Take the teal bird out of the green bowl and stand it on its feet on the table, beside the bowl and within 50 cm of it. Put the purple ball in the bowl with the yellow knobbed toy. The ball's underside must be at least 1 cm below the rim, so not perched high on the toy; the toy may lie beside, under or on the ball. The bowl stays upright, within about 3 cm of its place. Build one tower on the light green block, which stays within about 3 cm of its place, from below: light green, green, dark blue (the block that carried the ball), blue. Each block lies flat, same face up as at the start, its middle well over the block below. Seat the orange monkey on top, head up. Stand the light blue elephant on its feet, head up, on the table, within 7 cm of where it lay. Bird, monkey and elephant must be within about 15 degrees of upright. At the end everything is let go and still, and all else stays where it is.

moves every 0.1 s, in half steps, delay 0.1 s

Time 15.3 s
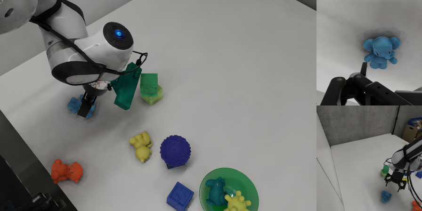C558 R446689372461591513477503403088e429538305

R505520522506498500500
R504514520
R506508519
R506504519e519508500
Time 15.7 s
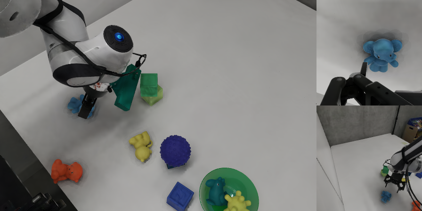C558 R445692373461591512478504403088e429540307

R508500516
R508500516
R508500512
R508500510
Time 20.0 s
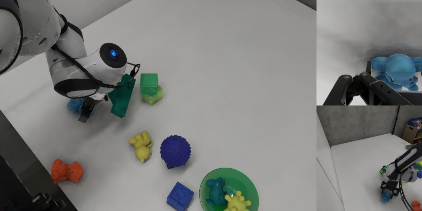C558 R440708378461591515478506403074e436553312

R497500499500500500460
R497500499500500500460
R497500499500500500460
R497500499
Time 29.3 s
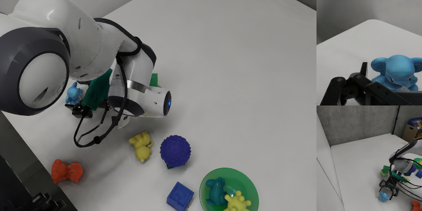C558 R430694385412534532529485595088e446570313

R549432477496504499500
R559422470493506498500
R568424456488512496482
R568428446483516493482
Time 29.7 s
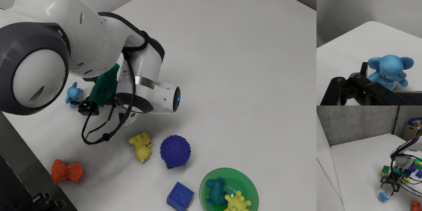C558 R435689384412534532529486595088e447567312

R567432436480518492485
R545446445483516493494
R545450445483516493500
R551454443480518490500
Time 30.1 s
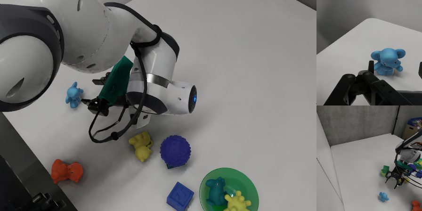C558 R447681378415540534534492594070e448559308

R561456437477520489500
R550462448482518489500
R552462447482518489500
R553464444479520488500
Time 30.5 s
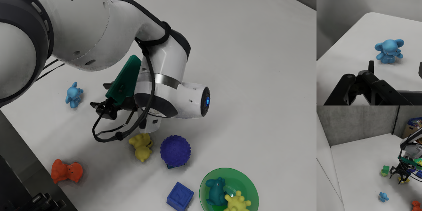C558 R457677371419546536541501591070e448552305

R561464437477522487500
R550468448482518489500
R552468447482518489500
R554470446481520487500e492444463
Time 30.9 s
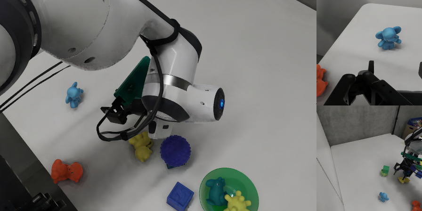C558 R467674364424554537548508587070e448547302

R562472439479522486500e493444460
R549472450484518489500
R552470447484518489500
R558474445482520489500
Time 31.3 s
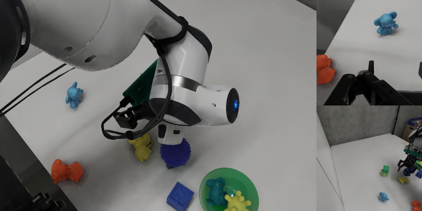C558 R476672357430561537555514582070e448543299

R566476438477522489500
R551478449482518491500
R553478449484518489500
R556480448482520489500
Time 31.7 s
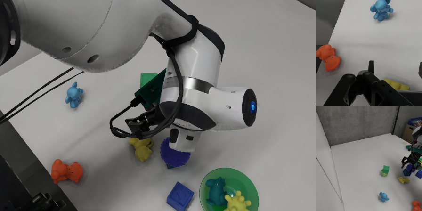C558 R486670350436568535562519576070e448540296

R565482441479522488500
R551482451484518489500
R553484451484518489500
R558486451482518489500
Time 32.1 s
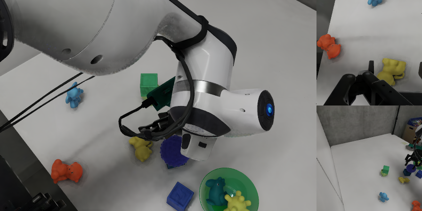C558 R495670343441574533569523569070e449539295

R568486446479520488500
R555486456484516489500
R559488457484518489500
R565492455481518487500
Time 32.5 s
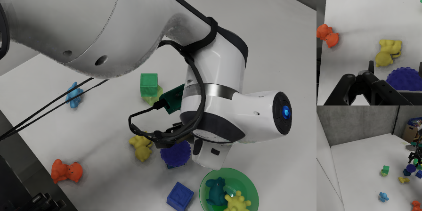C558 R505669335448580530576527560070e449538294

R573494448479520486500
R560494459482516489500
R564500458482516489500e511504494
R569506454480516490500e516510497
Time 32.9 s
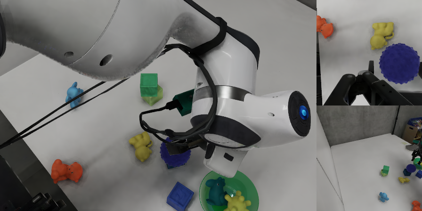C558 R514668328455585526582528550070e450538293

R582508448477518489500
R568508456482514491500
R573508454482516489500
R577510451481516487500
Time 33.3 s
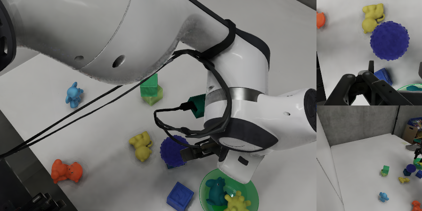C558 R524668322460590520586529541070e452540293

R584510447479518486500
R568508456482514491500
R570508456482514491500
R568508456482514491500
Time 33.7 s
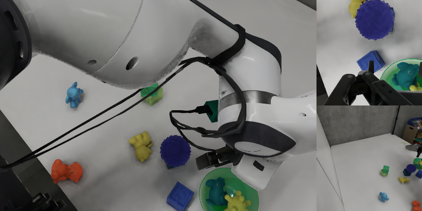C558 R534669315466593514591528531070e454543294

R568508458484514491500
R561506463487512492500
R553506468489510491500
R540504476492508494500
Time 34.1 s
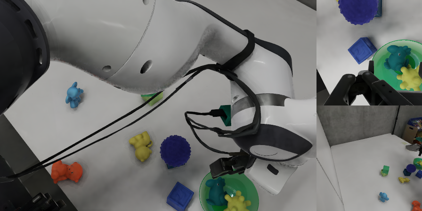C558 R542670309470595508593527523070e457547295

R528510482494506496500
R521516487496504495500
R517518488497504497500
R515520489
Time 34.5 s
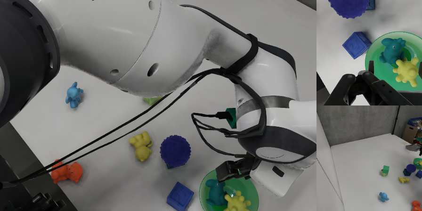C558 R545671307472596506594527519070e458549295

R516520491499504496500
R518518490
R516516492499504496500
R514510497
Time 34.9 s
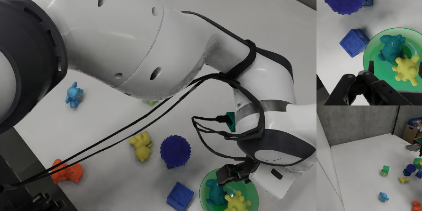C558 R545674306472596503595527518070e459551296

R513506500
R513502500
R511500501
R510500499
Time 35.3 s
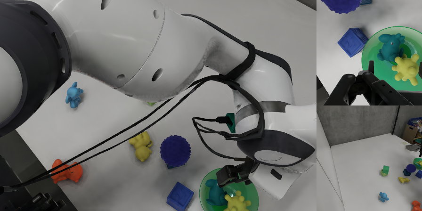C558 R546675305472596502595527517070e459553296

R508500499
R506500500
R503500503
R500500506
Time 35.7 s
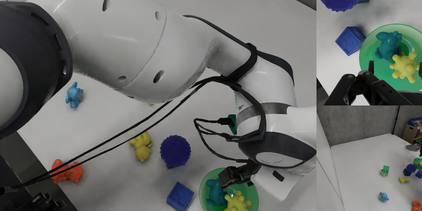C558 R547675304474596503595526516070e459553296

R498500507
R498500507
R497500503
hold
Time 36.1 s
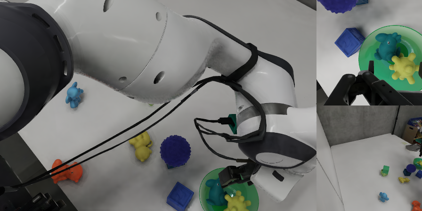C558 R547676305474596503595525516070e459553296

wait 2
R497508499502498499494
R496518501502498499494
R494540500502498499495
R489560499
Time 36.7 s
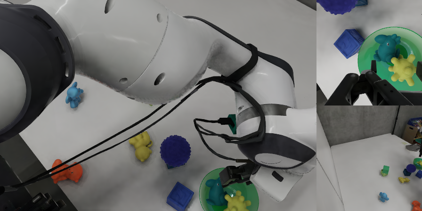C558 R547676306474596505595525516063e460553296

R488572496
R487576494
R487568494
R488558496
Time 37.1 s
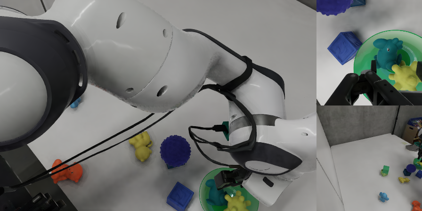C558 R546685306474596505595525517064e461557297

R491550497
R491544497
R494534496
R496530495
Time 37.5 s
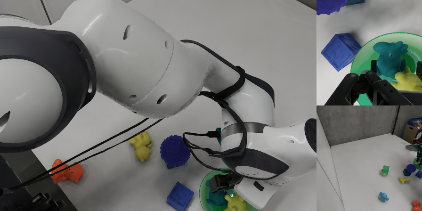C558 R544692307474596505595525516064e462560298

R496528495
R496528495
R496526495
R496526495
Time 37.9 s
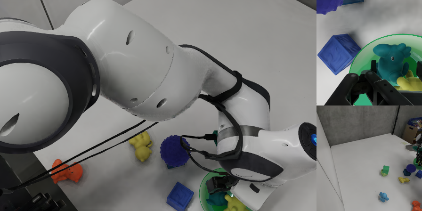C558 R543696307474596505595525516064e462562298

R496524495
R496524495
R499522496
R501516496
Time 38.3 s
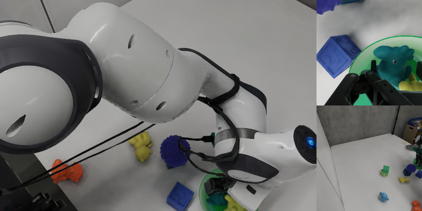C558 R542698307474596505595525516064e462563299

R503512495
R503508495
R504508494
R503506495
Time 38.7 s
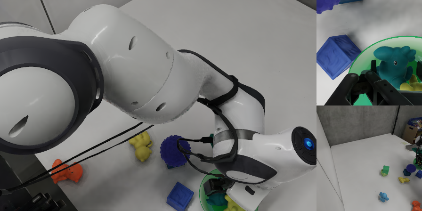C558 R542699307474596505595525517064e463564299

R503506497
R503504497
hold
hold
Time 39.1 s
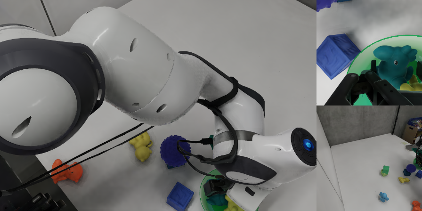C558 R542700306474596505595525517064e463565299

hold
hold
hold
hold
hold
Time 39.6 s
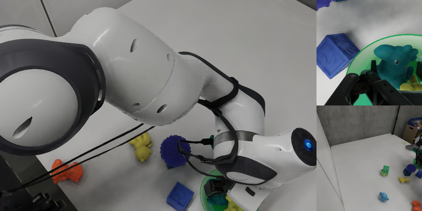C558 R542700306474596505595525517064e463565299

hold
hold
hold
hold
R498498501498500501460
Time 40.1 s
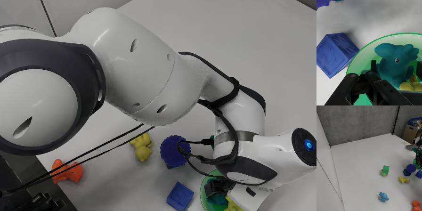C558 R542700306474596505595525517064e463565299

R498498501498500501460
R498498501498500501460
R496500501498500501460
R496500501498500501460
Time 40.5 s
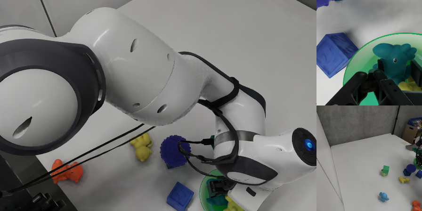C558 R543700306474597504595525517045e463565299

R496500501498500501460
R496500501501500502460
hold
hold
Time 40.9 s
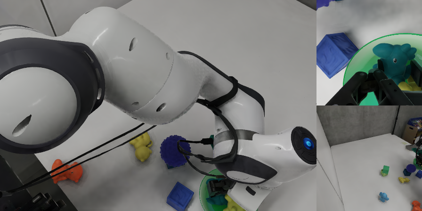C558 R542700306474597504595525517045e463565299

hold
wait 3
R498492501
R500484500
R500468500
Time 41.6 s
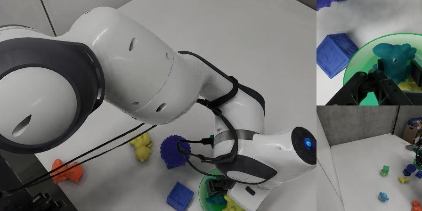C558 R542700306474596504595525517045e463565299

R502450499
R503420501
R499392503
R494378502
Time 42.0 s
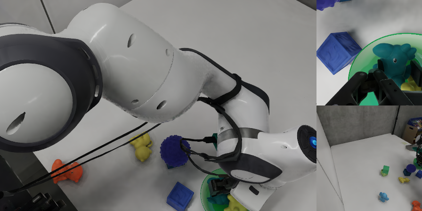C558 R543696306473596504595526517045e462563299

R487376500
R482410497
R477444495
R477472493
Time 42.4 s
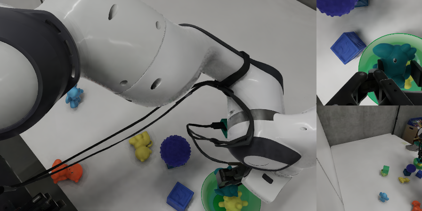C558 R545681307474596505595525518045e459556298

R478486491
R480490492
R484488495
R487486498
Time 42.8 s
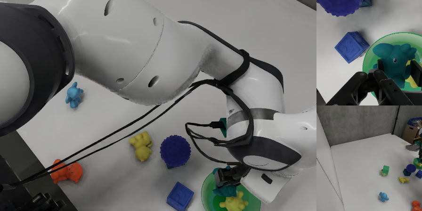C558 R543681306473596505595526518045e458554298

R494486500
R498490501
R502496499
R504502499
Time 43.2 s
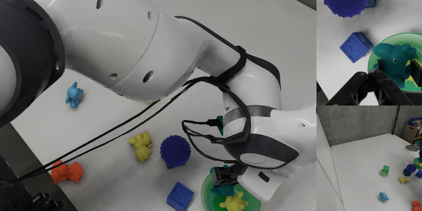C558 R542678306473596505595526517045e457551297

R504506499
R504506501
R503506501
R503504503
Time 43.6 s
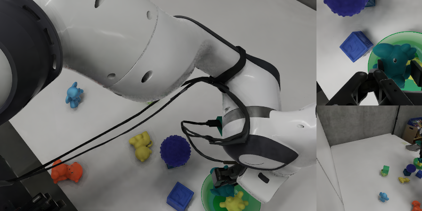C558 R542678306474596505595525517045e457551297

R503504503
R503504501
R503504501
R504504499
R504502499
R504502499
R504502499
R504502499
R504502499
R504502499
R511478501507504496490
R516452505518508490490
R535436511530512484490
R546422518542514482490
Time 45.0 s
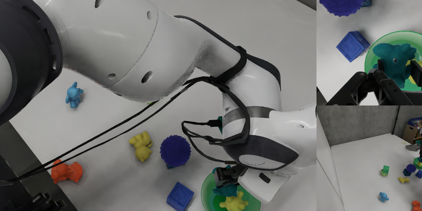C558 R544677306477597507596522516045e457550296

R559438520548516480490
R569458523549516482490
R554478522541512484490
R558502527535510486490
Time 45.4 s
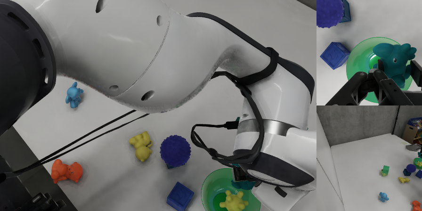C558 R555670308488596527599509511045e460546291

R566514535535508484490
R577520540535508484490
R587534534533508485490
R592546528530508484490
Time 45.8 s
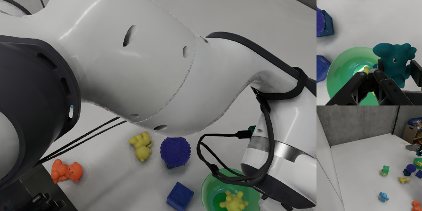C558 R564671311496591542600501507045e465548286

R595554527530508484490
R594560530530510484490
R595564532530510484490
R595564532530510482490
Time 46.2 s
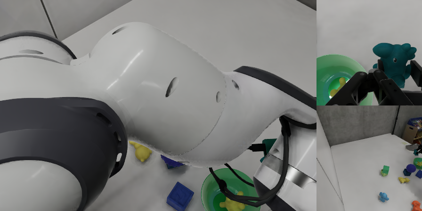C558 R575678314504584555600494501045e473558282

R592568530534510480490
R590568529533510479490
R580562524532510481490
R568558522532510481490
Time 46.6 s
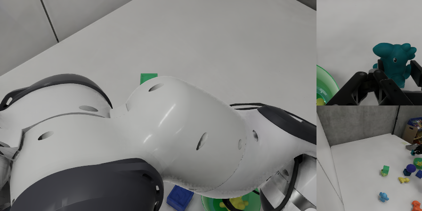C558 R586687317514574566599487494045e480570277

R558550521531510479490
R547542520529510480490
R535538516520508485490
R525532513513506489490
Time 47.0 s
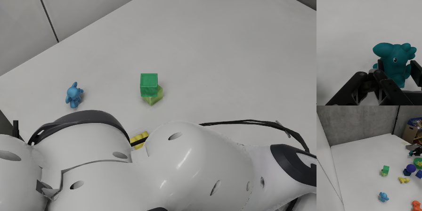C558 R592694319521563574597481488045e483581272

R518526511508504493490e506544481
R516520511506502494490e504536486
R514520510504502494490
R510522505
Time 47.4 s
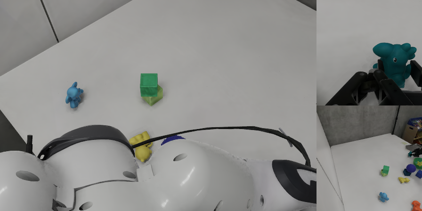C558 R594698319525558577597479484045e484587269

R508526504
R506522506
R504518507
R504512507
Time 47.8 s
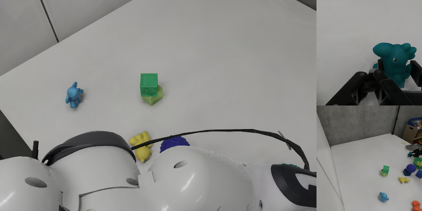C558 R595700319525558578596479484045e485589268

R504508505
R506508504
R504508505
R503508503
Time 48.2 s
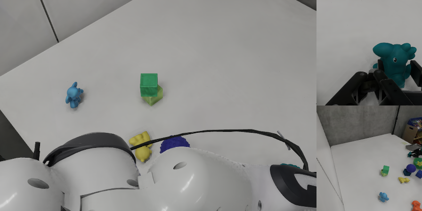C558 R595700320526558578596479484045e485590268

R503506503
hold
hold
hold
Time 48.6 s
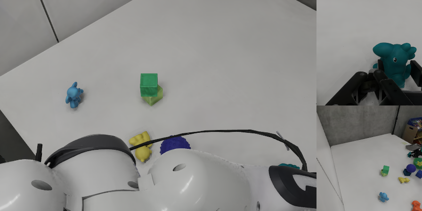C558 R595701320526557578596478484045e485591268

hold
hold
hold
R497500499500500500536
